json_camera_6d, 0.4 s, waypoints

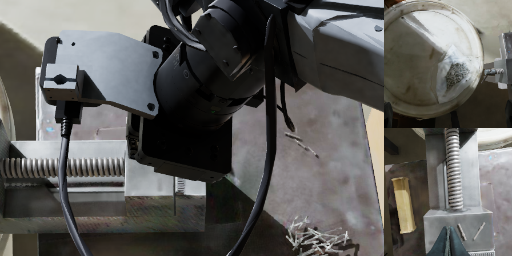R -38 16 663, -42 42 81, 3 -88 47, 2. L -351 -59 478, 2 -2 100, 100 2 -2, 98. Camera 707, 1 -47 -88
{"right": {"position": [-0.038, 0.016, 0.663], "rotation": [-0.908, -0.224, -0.354, 0.034, -0.882, 0.471], "gripper": 0.002}, "left": {"position": [-0.351, -0.059, 0.478], "rotation": [0.018, -1.000, -0.022, 1.000, 0.018, -0.019], "gripper": 0.098}}

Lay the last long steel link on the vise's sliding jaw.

{"right": {"position": [-0.039, 0.023, 0.673], "rotation": [-0.910, -0.231, -0.343, 0.045, -0.880, 0.473], "gripper": 0.000}, "left": {"position": [-0.351, -0.059, 0.478], "rotation": [0.017, -1.000, -0.023, 1.000, 0.018, -0.019], "gripper": 0.098}}
